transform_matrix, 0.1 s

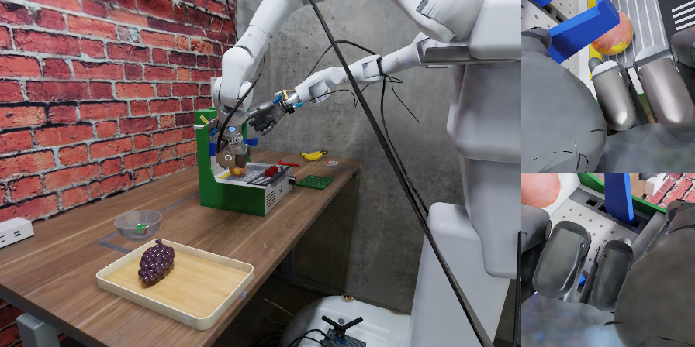R 587 74 279, 28 91 -31, -72 41 56, 45, tips -23 -129 249, -21 -184 250, -3 -137 150, 18 -140 143, 34 -152 127. L 592 153 207, 44 -90 -9, -19 0 -98, 43, tips -49 140 239, -48 191 239, -19 146 142, 0 150 131, 19 159 122. Camera 42 970 418, 45 -85 -28, -88 -47 0
right matrix: -0.634 -0.721 0.278 0.587 -0.065 0.407 0.911 0.074 -0.770 0.560 -0.305 0.279; gripper: 0.045; thumb: -0.023 -0.129 0.249; index: -0.021 -0.184 0.250; middle: -0.003 -0.137 0.150; ring: 0.018 -0.140 0.143; little: 0.034 -0.152 0.127
left matrix: -0.879 -0.194 0.436 0.592 -0.445 0.001 -0.896 0.153 0.174 -0.981 -0.088 0.207; gripper: 0.043; thumb: -0.049 0.140 0.239; index: -0.048 0.191 0.239; middle: -0.019 0.146 0.142; ring: 0.000 0.150 0.131; little: 0.019 0.159 0.122

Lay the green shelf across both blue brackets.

right gripper: 0.047; index: -0.020 -0.183 0.250
left matrix: -0.879 -0.191 0.436 0.589 -0.445 0.003 -0.895 0.160 0.170 -0.982 -0.087 0.209; gripper: 0.047; thumb: -0.048 0.140 0.239; index: -0.047 0.190 0.238; ring: 0.000 0.150 0.132
